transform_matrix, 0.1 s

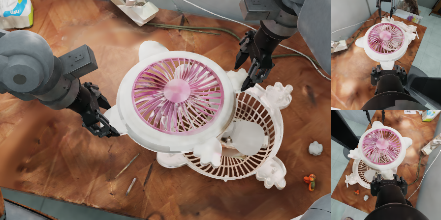R 584 -102 147, -13 22 -97, 85 53 1, 56. L 385 113 134, 26 -32 -91, -76 -65 1, 65. Camera 16 -161 986, 45 19 -87, 39 -92 0
right matrix: -0.514 0.849 -0.127 0.584 0.820 0.529 0.219 -0.102 0.253 0.008 -0.967 0.147; gripper: 0.056
left matrix: 0.593 -0.760 0.265 0.385 -0.691 -0.650 -0.317 0.113 0.413 0.005 -0.911 0.134; gripper: 0.065

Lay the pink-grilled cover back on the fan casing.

right matrix: -0.528 0.837 -0.141 0.588 0.811 0.547 0.209 -0.121 0.252 -0.004 -0.968 0.143; gripper: 0.015
left matrix: 0.604 -0.746 0.279 0.387 -0.678 -0.666 -0.312 0.085 0.419 -0.001 -0.908 0.136; gripper: 0.025
